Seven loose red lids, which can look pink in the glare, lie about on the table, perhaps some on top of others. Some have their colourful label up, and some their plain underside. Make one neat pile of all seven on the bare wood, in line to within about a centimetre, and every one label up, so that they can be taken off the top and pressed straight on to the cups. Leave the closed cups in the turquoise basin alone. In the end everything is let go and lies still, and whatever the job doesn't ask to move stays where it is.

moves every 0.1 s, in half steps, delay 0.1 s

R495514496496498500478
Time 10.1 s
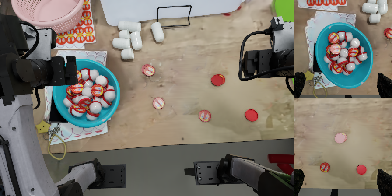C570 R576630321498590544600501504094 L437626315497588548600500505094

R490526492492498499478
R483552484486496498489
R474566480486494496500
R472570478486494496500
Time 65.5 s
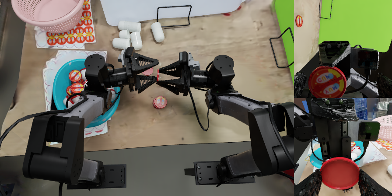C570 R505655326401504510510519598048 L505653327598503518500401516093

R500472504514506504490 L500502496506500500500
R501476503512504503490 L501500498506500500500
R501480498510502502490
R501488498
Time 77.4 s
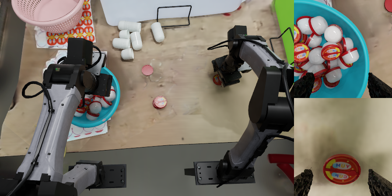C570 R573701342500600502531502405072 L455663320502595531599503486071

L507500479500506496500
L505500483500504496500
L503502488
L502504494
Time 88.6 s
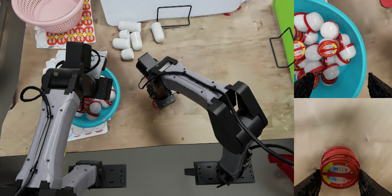C570 R510697316501600498550497414048 L455663318505595531599500483071

R499494502
hold
hold
hold
R500500500500502500525
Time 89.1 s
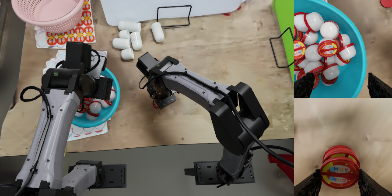C570 R510696316500600499550499414048 L455663318505595531599500483071

R500498500500502500525
R500472500500502500516
R500444500
R502432501501494498500
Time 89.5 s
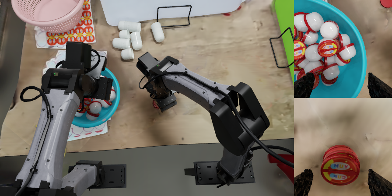C570 R510696316500600499550499414072 L455663318505595531599500483071

R504432502503486497500
R517442496502474494500
R530450491502464490500
R541454495503456488500 L510496508497506501500
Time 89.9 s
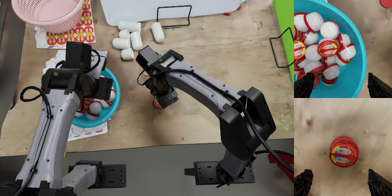C570 R510687316498600501556502417072 L455663318505595531599500483071

R548454500507452488500 L520492515495510502500
R552464505510454487500 L540496534490516504500
R553474503508456486500 L559500551487522505500
R553488498507460483500 L565506551486524507500
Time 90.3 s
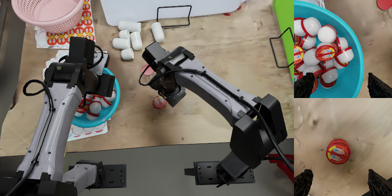C570 R515680317498600504572504430072 L459663321506595529598500479071

R554498496505462483500 L562516548484522508500
R554502496505464483500 L559518544485522511500
R549500501506464485500 L556520543485520511500
R548498505508464486500 L557528541483522510500
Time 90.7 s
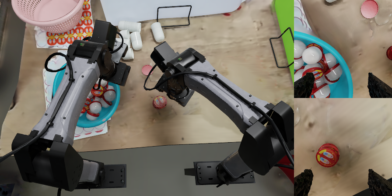C570 R522679316501600506583503444072 L470665332507597523594501467071

R546500509509464489500 L556532543483524510500
R543502511509464489500 L555534540482524512500
R542502513511468489500 L554542536482526512500
R541504515510472491500 L555546534482528512500
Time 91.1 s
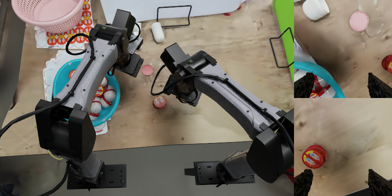C570 R529679315502600508590501457072 L479670341507598517591501458071

R539504516510476491500 L550548530482526512500
R534504517509484493500 L547554528479528513500
R528504516509488493500 L546562526479528513500
R526504515507492494500 L544564520479528513500
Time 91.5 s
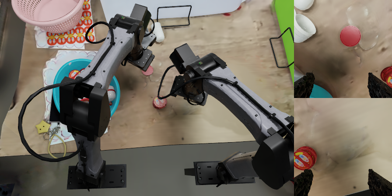C570 R534679315502600509594501466072 L488677350506599512585501448071

R518502514507496494500 L537572511479524513500
R511502515507496494500 L527572503482520512500
R505502513507498494500 L520566498485518511500
R505502513507498494500 L516558498487514510500
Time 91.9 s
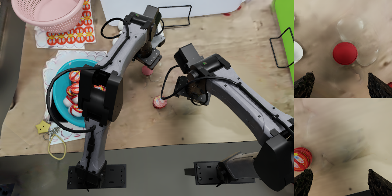C570 R536680315503600509595501468072 L494686354504600507581501441071

R506502511507498494500 L513542499491512507500
R506502511507498494500 L510538498493510506500
R504500510504498495500 L508536497493508506500
R503498508 L508538497495508507500
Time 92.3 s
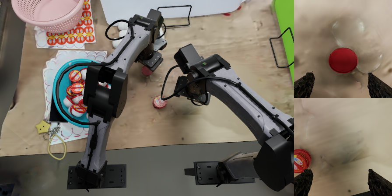C570 R537680315504599511595500468072 L496692355502600503579500438071

R502498505 L509542495493508506500
L509542495493508506500
L508544492493506506500
L506546492493506506500
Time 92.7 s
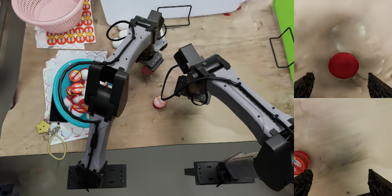C570 R537680316505599512595499469072 L496694356502600503578500438071

L506544490493506506500
L504540486491506505500
L502538484491506507500
L501536481491506507500
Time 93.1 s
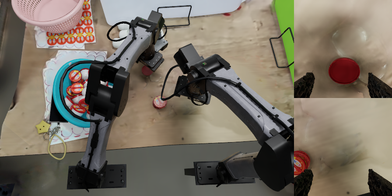C570 R537680316505599512595499469072 L497695357503600505578501438071

R497498503 L501536481489506506500
R497500503 L500536480489506506500
R497500503 L501530483491506507500
L499516487494504504500
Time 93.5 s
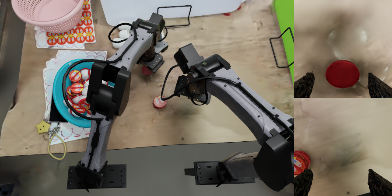C570 R537680316505599512595499469072 L497698356502600503577500437071

L497504492
L496500494
L495498496
L495498496
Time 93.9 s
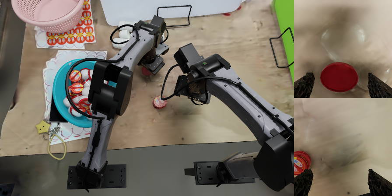C570 R537679317505599512595499469072 L498700355501600501576500435071

L496496498
L498496499
L498496499
L498496499
L498496499
L500496500
L500496500
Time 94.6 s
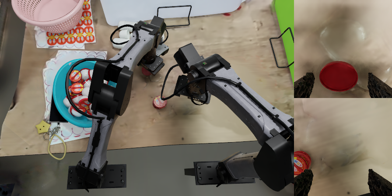C570 R537679317505599512595499469072 L497700355500600500576500435071

L502496501
L501496503
L501496503
L501496503
L501496503
L501496503
L501496503
L502502501
L500506500499500502500
L500510500
L498514499497500503500
L497520497
L497524497495500502500
L497530497494500504500
L498536495492500503500
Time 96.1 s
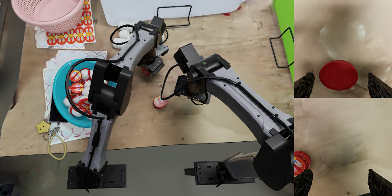C570 R537680317505599512595499469072 L497701354500600499576500435071

L498532495494500504500
L498534495492500503500
L496540494492500503500
L500500500500500500500
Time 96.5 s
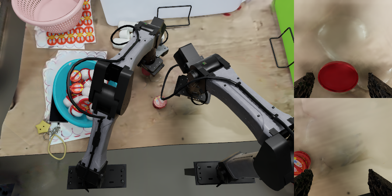C570 R537680317505599512595499469072 L497701354499600499576500435071

hold
hold
hold
L500502500500500500466
L500502500500500500466
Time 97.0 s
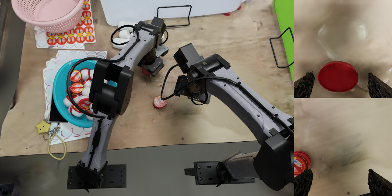C570 R537680317505599512595499469072 L497701354499600499576500435064

L500502500500500500481
L500502500500500500490
L500502500500500500490
L500502500500500500490
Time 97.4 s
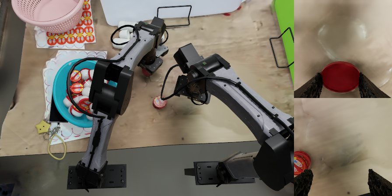C570 R537680316505599512595499469072 L497701354499600499576500435048

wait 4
R499496502501500507522 L500478500
R497492503502500516522 L500454500
R492480508503498529511 L499440497503502493490
R489470511505494539500 L500430500508504486490
